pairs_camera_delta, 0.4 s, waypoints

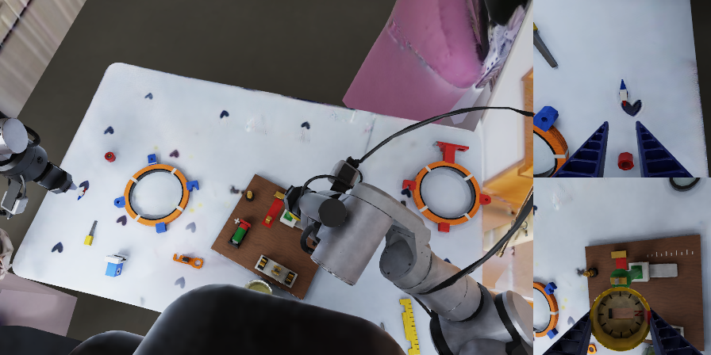R 75 63 726, -12 -8 99, 80 58 14, 52. L -513 20 898, 0 37 93, -87 -47 19, 29. Camera 915, 0 -37 -93

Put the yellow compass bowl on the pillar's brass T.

R: position x=-9 y=-13 z=+23 rotation rx=-0.1 ry=+13.7 rz=-5.5 grip=-41 | L: position x=+0 y=+0 z=+0 rotation rx=+0.0 ry=-0.1 rz=+0.0 grip=-1
